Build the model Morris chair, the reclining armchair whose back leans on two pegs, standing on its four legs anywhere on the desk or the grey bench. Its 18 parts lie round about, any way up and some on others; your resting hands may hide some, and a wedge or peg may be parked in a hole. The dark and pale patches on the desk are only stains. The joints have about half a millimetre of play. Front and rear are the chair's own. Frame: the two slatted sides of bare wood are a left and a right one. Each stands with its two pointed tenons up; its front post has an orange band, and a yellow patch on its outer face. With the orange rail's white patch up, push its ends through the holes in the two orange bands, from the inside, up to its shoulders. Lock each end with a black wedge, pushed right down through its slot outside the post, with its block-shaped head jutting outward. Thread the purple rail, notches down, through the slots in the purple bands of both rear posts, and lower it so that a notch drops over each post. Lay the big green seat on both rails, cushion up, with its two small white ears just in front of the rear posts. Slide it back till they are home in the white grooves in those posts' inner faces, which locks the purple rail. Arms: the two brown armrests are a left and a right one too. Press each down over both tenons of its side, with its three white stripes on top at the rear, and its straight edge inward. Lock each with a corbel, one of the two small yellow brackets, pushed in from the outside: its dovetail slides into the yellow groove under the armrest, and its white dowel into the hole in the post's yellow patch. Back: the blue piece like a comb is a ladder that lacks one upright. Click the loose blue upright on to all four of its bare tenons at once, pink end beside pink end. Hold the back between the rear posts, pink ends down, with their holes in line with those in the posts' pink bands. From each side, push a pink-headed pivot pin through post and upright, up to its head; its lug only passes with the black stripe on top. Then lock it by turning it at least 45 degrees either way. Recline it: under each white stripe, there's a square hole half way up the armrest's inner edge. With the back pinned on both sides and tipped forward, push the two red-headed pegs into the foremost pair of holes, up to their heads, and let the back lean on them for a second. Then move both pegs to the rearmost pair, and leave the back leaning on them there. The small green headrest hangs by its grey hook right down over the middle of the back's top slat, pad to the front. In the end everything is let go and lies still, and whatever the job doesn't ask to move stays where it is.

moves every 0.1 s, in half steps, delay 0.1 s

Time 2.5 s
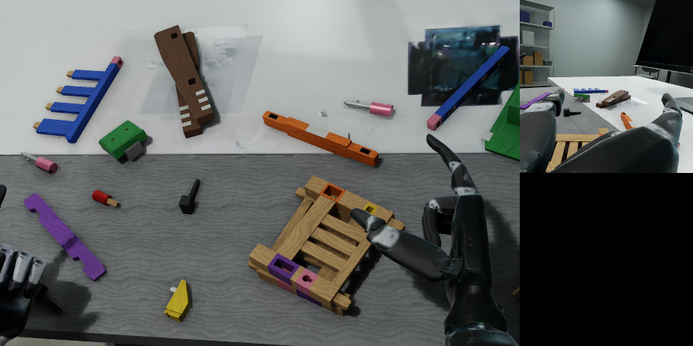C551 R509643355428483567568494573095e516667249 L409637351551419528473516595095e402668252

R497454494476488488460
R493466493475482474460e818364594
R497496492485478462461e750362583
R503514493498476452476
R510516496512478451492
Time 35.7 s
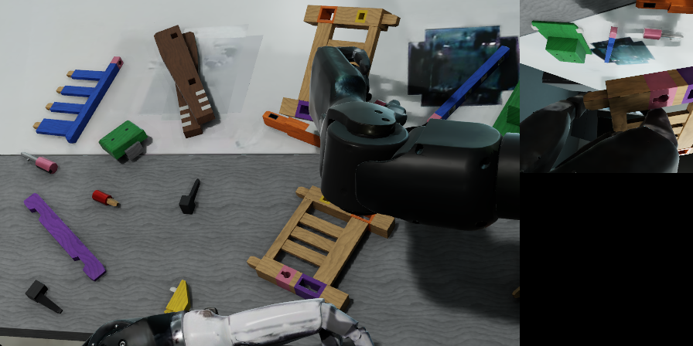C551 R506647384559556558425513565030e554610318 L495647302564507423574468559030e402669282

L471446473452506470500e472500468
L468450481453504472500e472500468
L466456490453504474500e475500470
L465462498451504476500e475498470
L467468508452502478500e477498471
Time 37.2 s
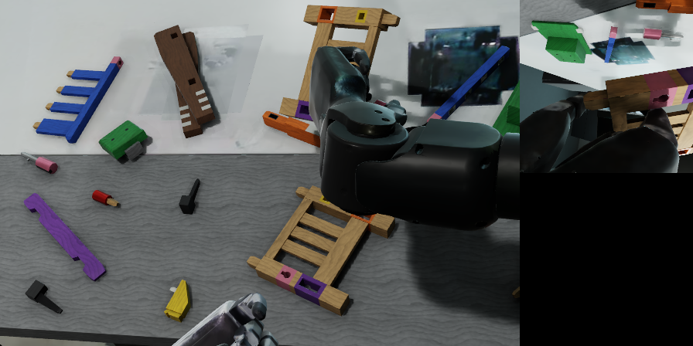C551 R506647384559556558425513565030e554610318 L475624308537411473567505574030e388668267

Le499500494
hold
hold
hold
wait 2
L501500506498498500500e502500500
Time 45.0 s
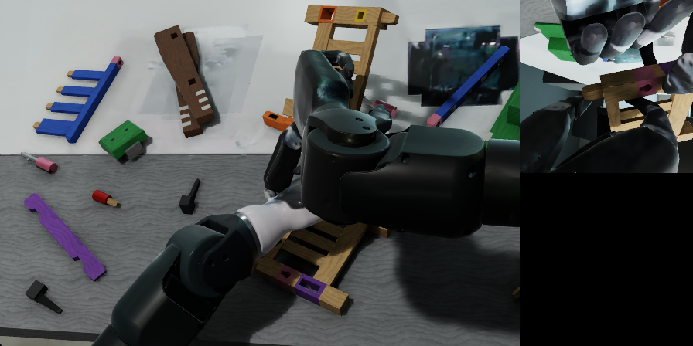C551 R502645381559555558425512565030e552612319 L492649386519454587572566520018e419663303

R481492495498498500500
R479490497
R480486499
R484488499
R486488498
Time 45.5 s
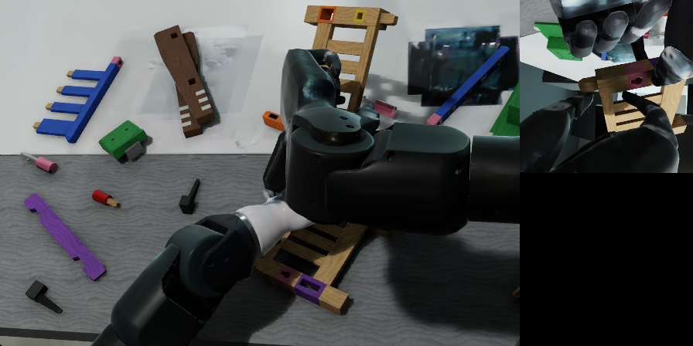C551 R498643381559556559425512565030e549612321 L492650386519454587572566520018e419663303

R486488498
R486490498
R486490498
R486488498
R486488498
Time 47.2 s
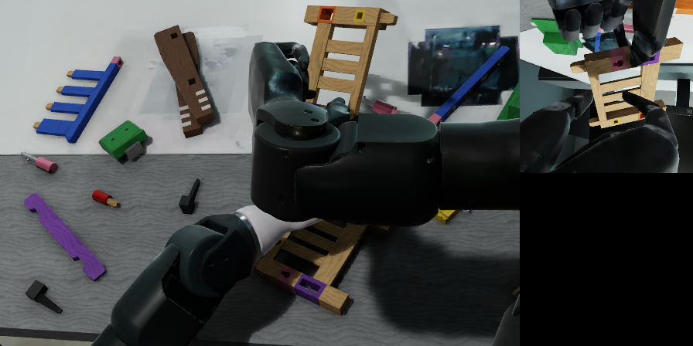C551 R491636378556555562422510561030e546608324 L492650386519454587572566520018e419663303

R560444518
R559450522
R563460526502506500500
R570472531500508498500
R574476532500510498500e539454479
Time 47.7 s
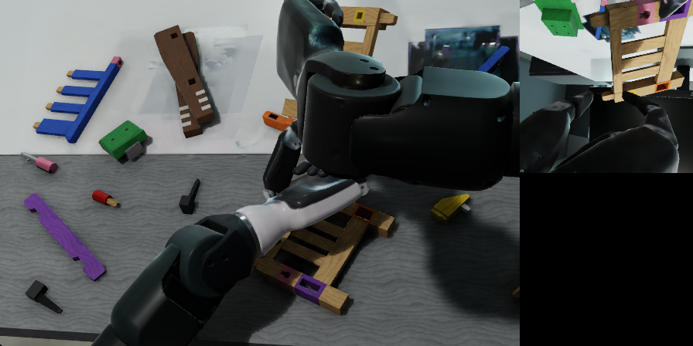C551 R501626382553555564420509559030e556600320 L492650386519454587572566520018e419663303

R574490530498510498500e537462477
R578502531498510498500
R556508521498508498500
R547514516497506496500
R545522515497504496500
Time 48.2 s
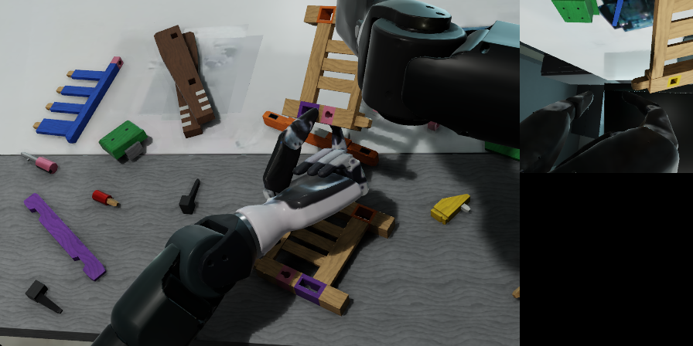C551 R515624389557555561424510564030e563594316 L492650386519454587572566520018e419663303

R547528514496506499500
R549528514496506499500
R532518509 L493496505509498505490
R518512501 L487492508516494511490
R506506499 L480488514523490518490
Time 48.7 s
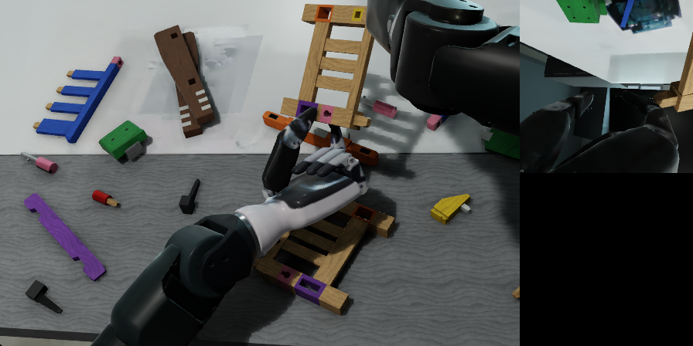C551 R523628392559556558425511565030e565595314 L491649387518452586571567523018e418663303

R504506499 L478486514528490520490
R504506499 L476484516528490522490
R504506499 L475486519528490524490
R504504499 L475484519528490524490e491498508
R504502499 L474484517528490524490e492498503
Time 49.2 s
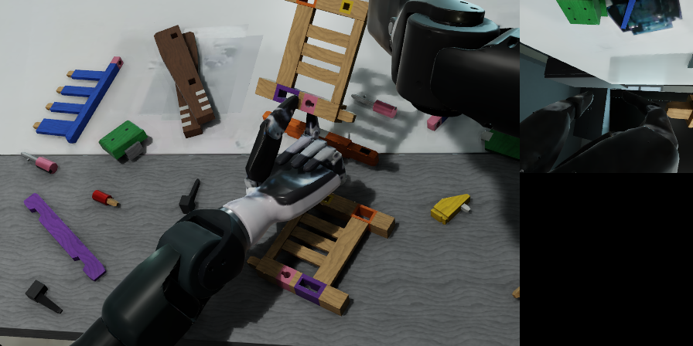C551 R523628392559556558425512565030e565595314 L486646390522437574555571544018e414662306

L476486514526490522490
L478488514526492524490
L476486516529492526490
L476484516529492526490
L478486514526492524490e491498506
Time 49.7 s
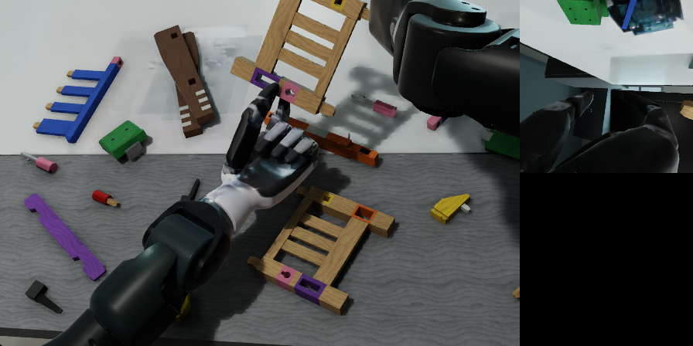C551 R523629392559556558425512565030e565595314 L480642393532426560536567565018e411661308

L478486512527492526490e494500503
L478490512526492524490
L481492509526492524490
L480494512525492526490
L482490511525494528490
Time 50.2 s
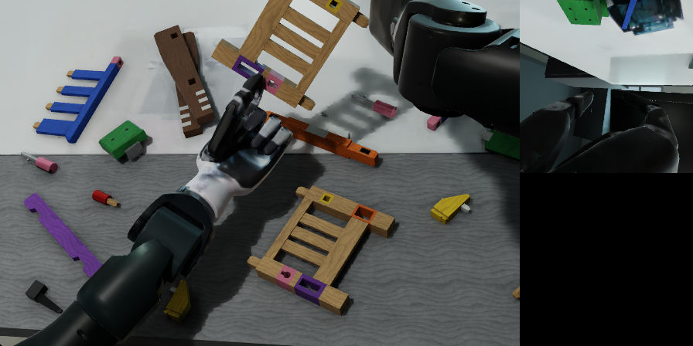C551 R523629392559556558425512565030e565595314 L476640396545423545516556581018e407660311

L481490509525494528490e487496506
L481490509525494528490e490498504
L481496507522494525490
L485500505523494527490
L485500507525494528490
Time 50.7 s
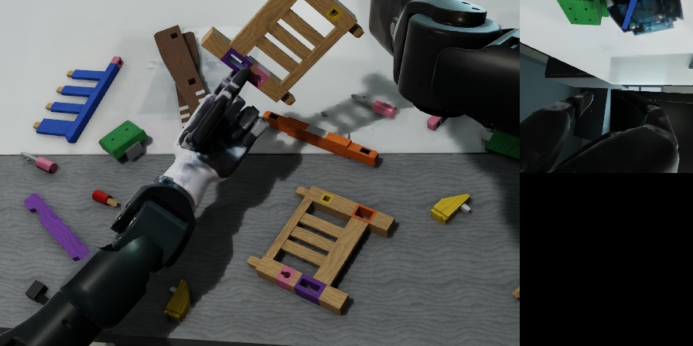C551 R523629392559556558425512565030e565595314 L472638397562428531500540592018e403659313

L487496504525496530490
L489496504523496530490
L487496504523496529490e487496504
L487494504525496528490e490498502
L485498505523496529490
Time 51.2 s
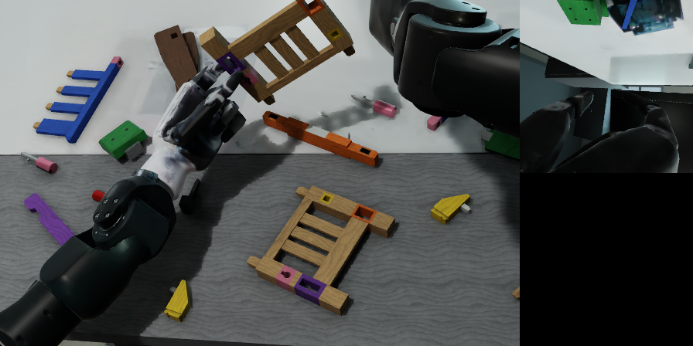C551 R523629392559556558425512565030e565595314 L470638397579441519490517598018e398656316

L488502502521496529490
L488500502522498531490
L490496502523498530490
L489494504523498530490e479490510
L487494504523496529490e481490507
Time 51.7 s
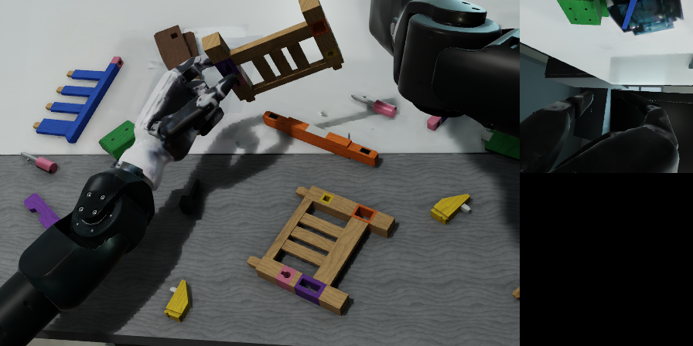C551 R523629392559556558425512565030e565595314 L468639397591461511486495599018e392654318

L486494502523496527490
L488496502523498529490
L489494504523498530490
L490494504515498518490
L494494503505498505490
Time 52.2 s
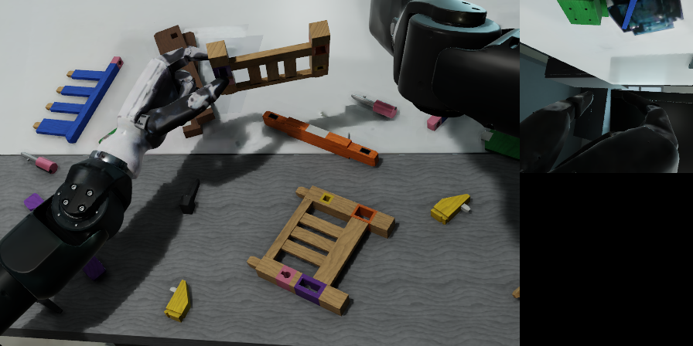C551 R523629392559556558425512565031e565595314 L465638398598482507488473596018e387651320

hold
hold
hold
hold
L496498501510498512490
L492498501519498525490
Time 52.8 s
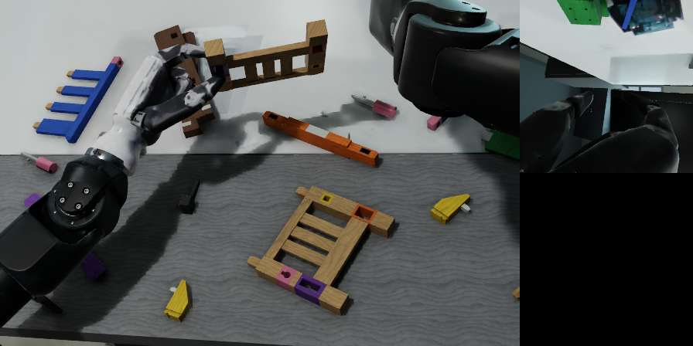C551 R523629392559556558425512565031e565595314 L465638398599485508488471595018e386650321

L489496504521498529490
L487492504523498529490
L489494504523498530490
L488496502522498531490
L488494502521496529490
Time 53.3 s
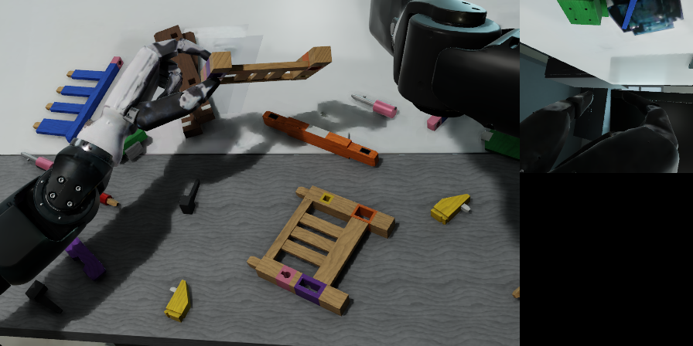C551 R523629392559556558425512565031e565595314 L463639398599509509497451587018e381646323

L488494502523496529490
L488494502523498529490
L489494504521496529490
L489494504522496531490
L490492502523498529490
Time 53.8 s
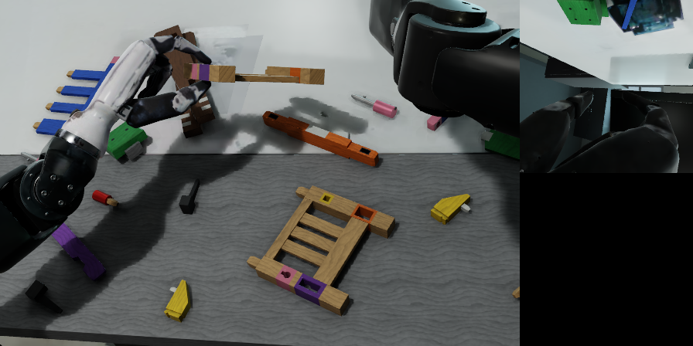C551 R523629392559556558425512565031e565595314 L460639398593533516510436577018e375641326

L488492502523496529490
L488496502521496529490
L490494502521496529490
L488496502522496531490
L490494502523496530490
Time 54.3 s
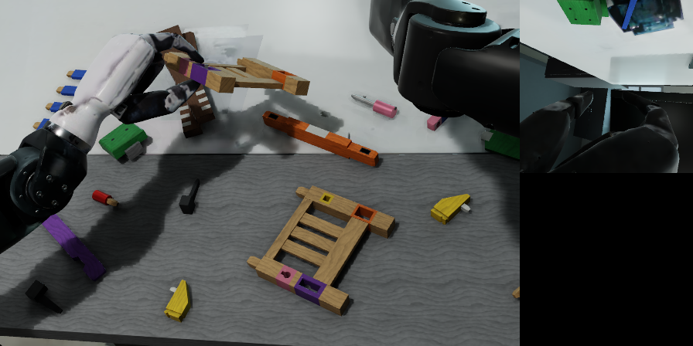C551 R523629392559556558425512565031e565595314 L458639398581552527525427564018e371635328

L488494502523494529490
L490496502521494529490
L490496502521494529490
L490496502521494527490e499506494
L492496499521494527490e502516489
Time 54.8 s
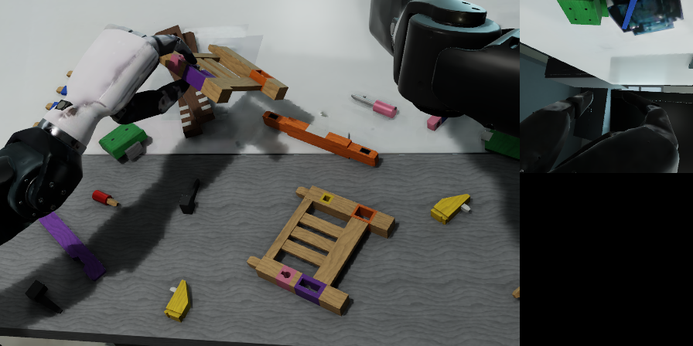C551 R523629392559556558425512565031e565595314 L455639399563564543543425550018e368630330

L490498500520490523490
L489506498519490525490
L487504498519492527490
L488502500521492527490e506522487
L486502502520488525490e509528484
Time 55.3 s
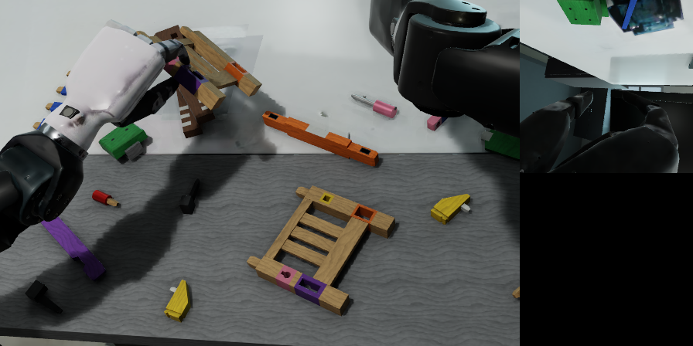C551 R523629392559556558425512565031e566595314 L452637400543567561558428538018e369632329

L487508498518488523490
L491514495516488524490
L489512498519486525490e512524488
L489518496517486526490
L491522493515488526490
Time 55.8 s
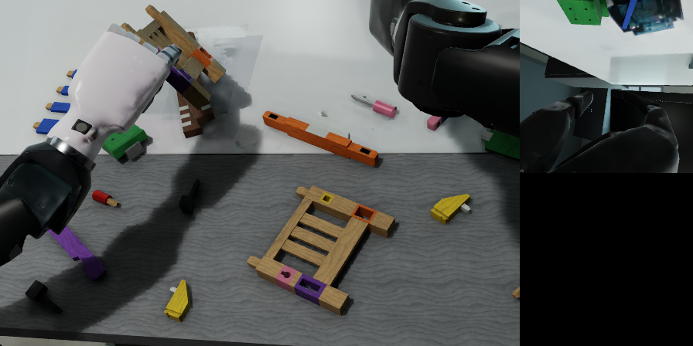C551 R523629392559556558425512565031e566595314 L448638400519560577571437532018e371637327

L491528495515486528490e517532481
L491532495515484528490e524542476
L491542493511484527490
L489544494511484527490
L491544495511486529490e524538474
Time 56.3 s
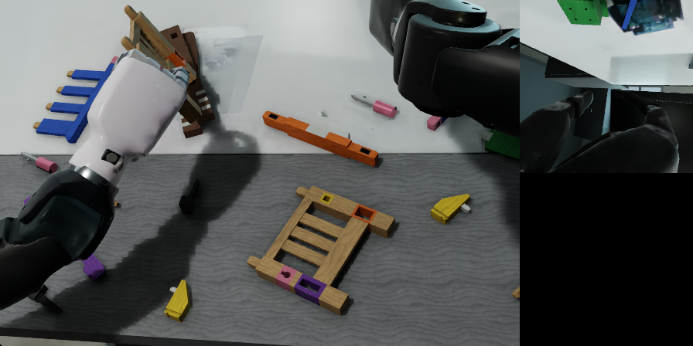C551 R523629392559556558425512565031e566595314 L445643400494549587581451533018e375643323

L495544495511486531490e529544467
L493550493507484527490
L491548495506486525490
L491544495508488525490
L491542495506490525490e525532469
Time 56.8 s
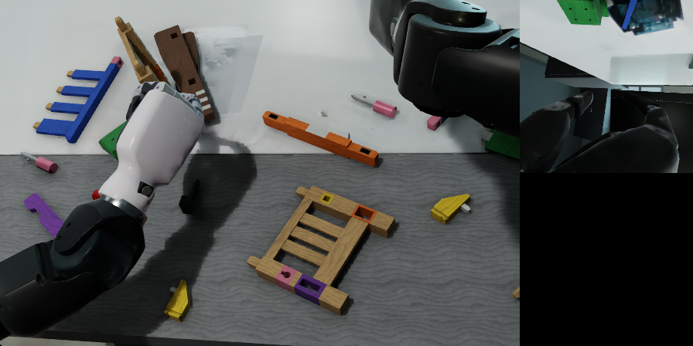C551 R523629392559556558425512565031e566595314 L443651399473534590587469538018e380649319

L493542495504492522490e523534468
L493540493500492512490
L495532495499494508490
L495520497499496506490
L496518499
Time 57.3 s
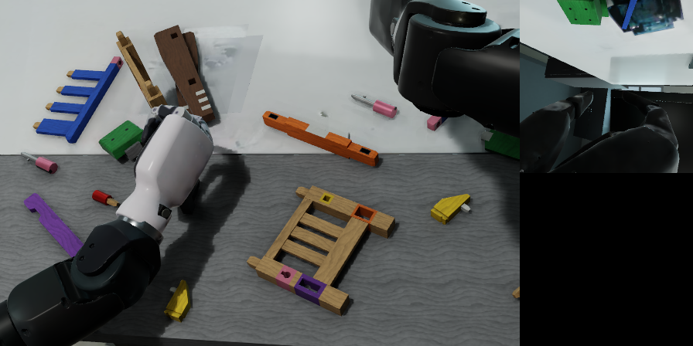C551 R523629392559556558425512565031e566595314 L442658399463526589588480542018e384654315

L498518500
L498520498502498502490
L500520498e511514484
L500518498e509512484
L497512496
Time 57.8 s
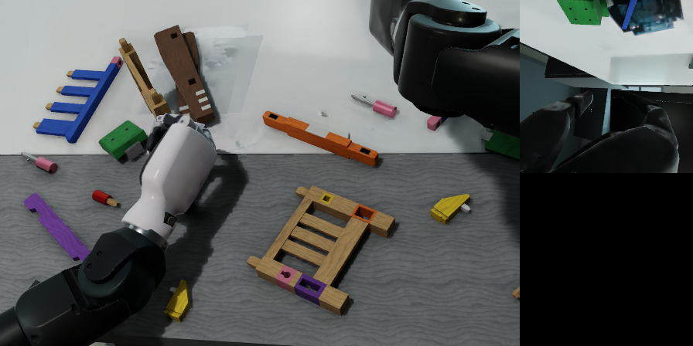C551 R523629392559556558425512565031e566595314 L442661399462524589589482543018e385655313

L496504499
hold
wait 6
L498508502498502502490
L498514502
L496516503498502502490
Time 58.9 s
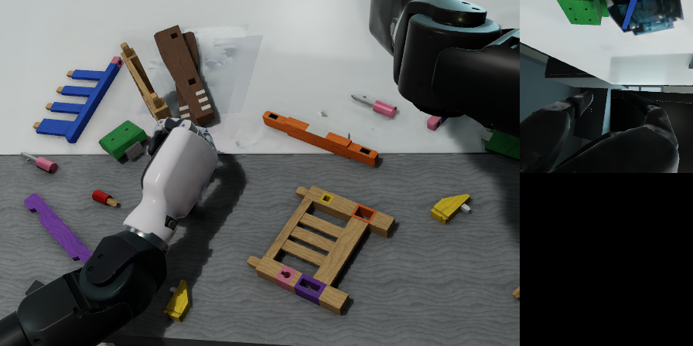C551 R523629392559556558425512565031e566595314 L442663399462524589589482542018e386656312

L500516500
L502516500498502500490
L502512500
L502510500
L502510500
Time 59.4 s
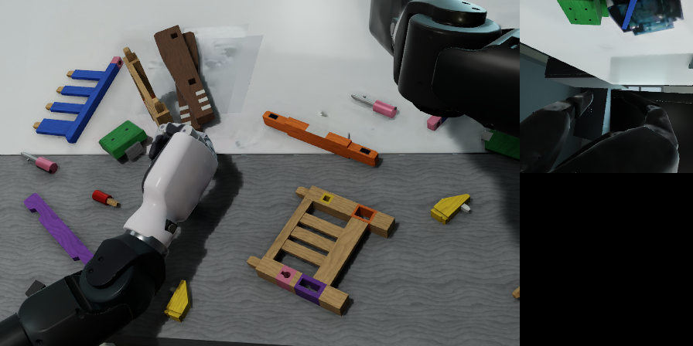C551 R523629392559556558425512565031e566595314 L441666399463524590589483542018e386656312

L502508498498502500529
L502506498498502500529e505506491
L502506498498500500518e505506491
L498506498498498500505
L500506498
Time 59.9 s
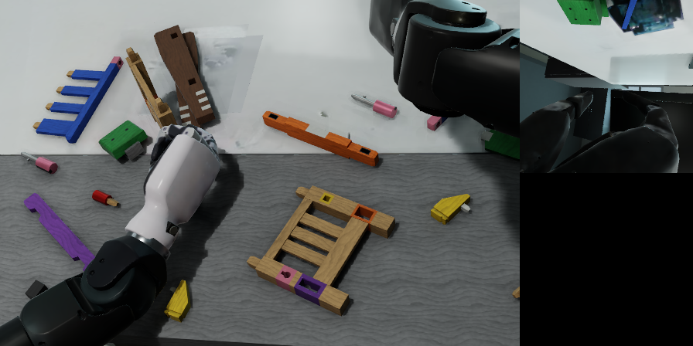C551 R523629392559556558425512565031e566595314 L442666399464524590590483540036e386657311

L500504500
L498504500
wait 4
L510494476
L521486454
L531484444488502492496
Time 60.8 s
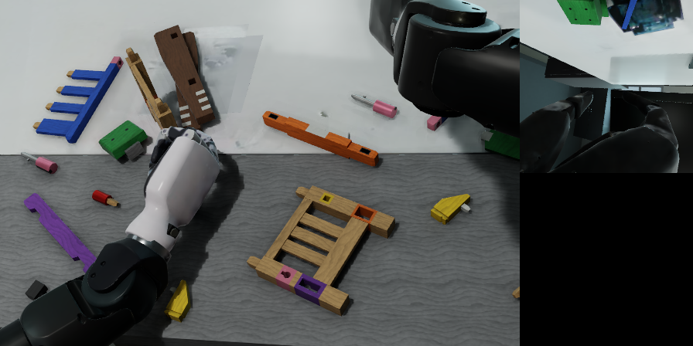C551 R523629392559556558425512565031e566595314 L442666397462524589589484542036e386657310

L533486446479502483500
L535484453474502478500
L534488462472500478500
L533486466474500478500
L535486466474502476500e519502505
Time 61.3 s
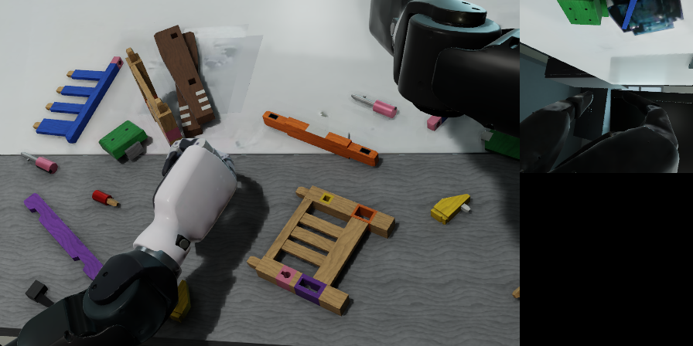C551 R523629392559556558425512565031e566595314 L450664385467547582587481545036e389660306

L535488466472502476500e521502506
L533486468472502478500
L536482472474500478500
L536482472476500478500
L536486472474502476500
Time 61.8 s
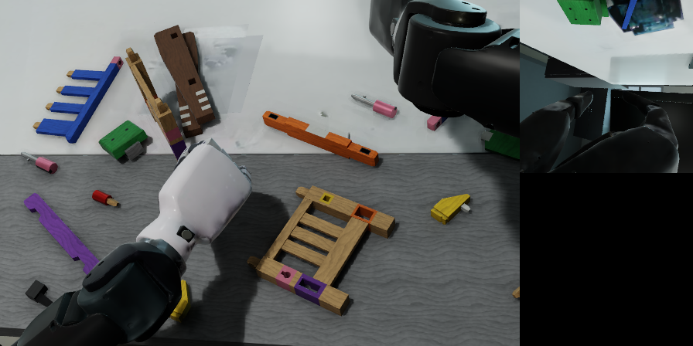C551 R523629392559556558425512565031e566595314 L457665376478573565583479552036e394661306

L535488470474502476500e524498512
L532490472474500478500e524498510
L534492472474500478500
L533494470474500476500
L533496470472498476500
